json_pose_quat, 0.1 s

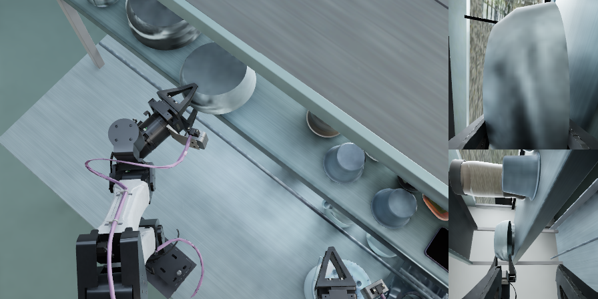R 217 -112 465, 76 64 -11, -1 -17 -99, 40. L 301 307 487, 99 -10 1, 0 -16 -99, 49. Camera 44 13 1305, 24 20 -95, 64 -77 0
{"right": {"position": [0.217, -0.112, 0.465], "rotation": [0.585, -0.693, 0.275, -0.319], "gripper": 0.040}, "left": {"position": [0.301, 0.307, 0.487], "rotation": [0.433, -0.510, 0.483, -0.565], "gripper": 0.049}}

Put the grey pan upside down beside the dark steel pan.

{"right": {"position": [0.218, -0.113, 0.466], "rotation": [0.583, -0.692, 0.275, -0.324]}, "left": {"position": [0.299, 0.309, 0.481], "rotation": [0.482, -0.474, 0.498, -0.543], "gripper": 0.035}}
